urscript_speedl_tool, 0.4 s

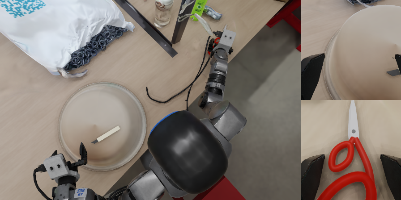R 306 913 396, 26 63 73, 94 1 -34, 62. L -259 717 -49, -21 59 78, 95 -4 30, 82. Camera 923, 0 99 15, 100 0 0

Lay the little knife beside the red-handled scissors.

speedl(in_tool([0.013, -0.001, -0.008, 0.00, 0.01, 0.00]), a=5) # right
rq_move(57) # right
speedl(in_tool([0.000, 0.000, 0.000, 0.00, 0.00, 0.00]), a=5) # left
rq_move(0) # left
